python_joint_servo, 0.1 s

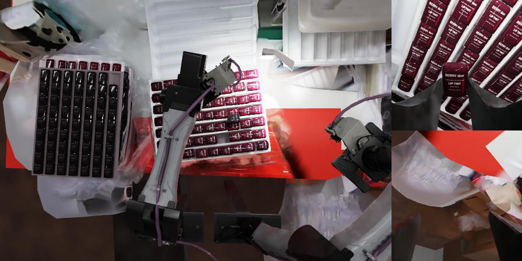R joints -43 109 110 -91 0 -90, 228 -395 281, -2 1 -100, 73 -68 -2, 87. L joints -11 115 98 -55 8 43, 426 46 196, 27 -19 -94, -81 -57 -12, 30. Camera 295 -2 939, 4 6 -100, 0 -100 -6
right.servo_j([-0.752, 1.908, 1.917, -1.596, 0.003, -1.574])
right.gripper.move(0.087)
left.servo_j([-0.196, 2.007, 1.711, -0.962, 0.139, 0.758])
left.gripper.move(0.030)

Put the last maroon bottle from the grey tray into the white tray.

left.servo_j([-0.297, 1.909, 1.573, -0.938, 0.123, 0.817])
left.gripper.move(0.024)
